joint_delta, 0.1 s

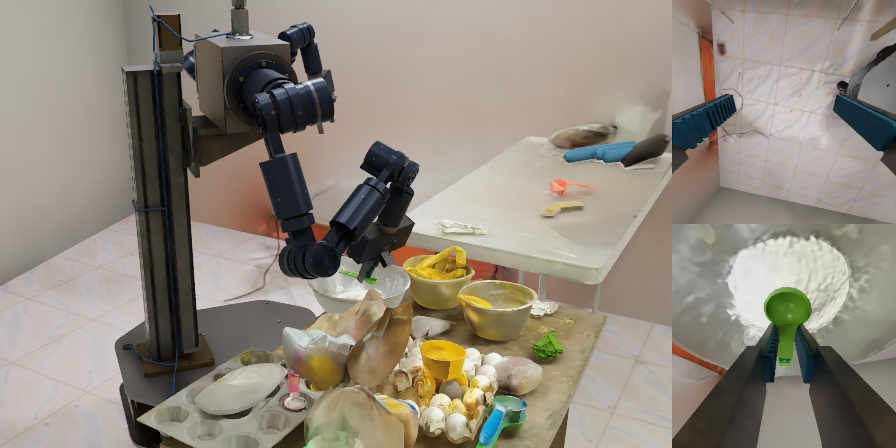R joints 101 -72 74 119 52 -118 -72, 259 -356 105, -17 38 -91, -92 -40 0, 15. L joints -127 -60 123 -134 -49 129 -18, 460 434 289, 23 2 -97, -65 -74 -17, 92. Torso joints 491. Base. Head -44 53. Camera -428 -1930 863, 34 88 -34, 93 -36 0

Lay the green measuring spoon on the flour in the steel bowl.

R479500495475475535466485 B500500500
